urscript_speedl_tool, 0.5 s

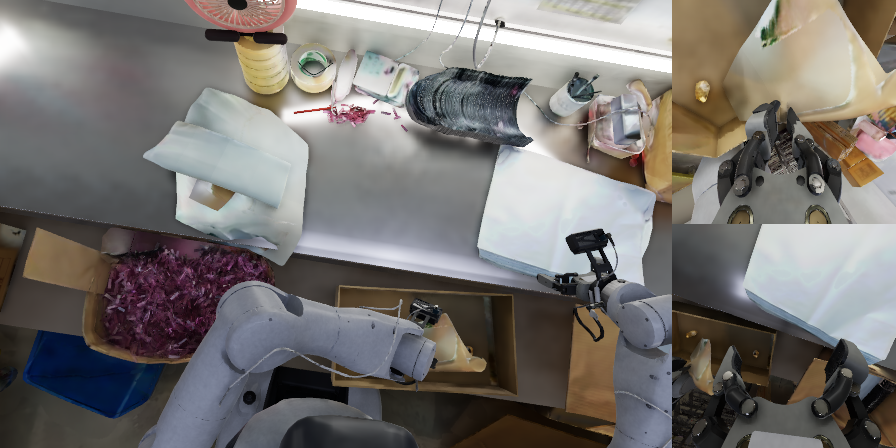R 562 893 69, -9 91 41, 98 0 21, 120. L 266 1029 -130, 36 92 -15, 84 -39 -37, 8. Camera 1071, 6 98 19, 100 -6 0

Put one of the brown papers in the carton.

speedl(in_tool([0.000, 0.000, 0.000, 0.00, 0.00, 0.00]), a=5) # right
rq_move(0) # right
speedl(in_tool([-0.010, -0.050, 0.131, 0.10, 0.01, -0.03]), a=5) # left
rq_move(255) # left
